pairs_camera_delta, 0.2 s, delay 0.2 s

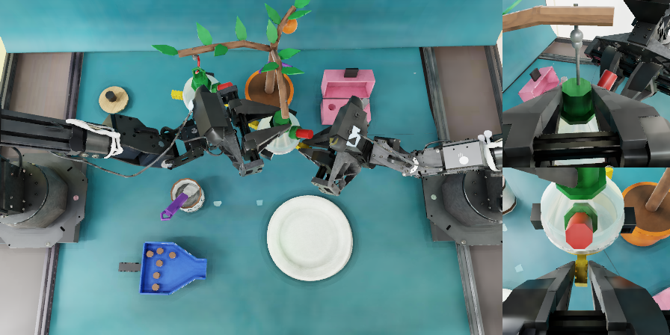R 106 -40 697, -72 -18 67, 44 -87 24, 12. L 53 -85 632, 95 -28 16, 32 91 -25, 24. Camera 796, 0 -26 -97

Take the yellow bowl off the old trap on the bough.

R: position x=-4 y=+9 z=-1 rotation rx=+0.3 ry=+2.5 rz=+8.4 grip=-12 | L: position x=+0 y=+0 z=+0 rotation rx=-0.3 ry=+0.1 rz=+0.0 grip=-24
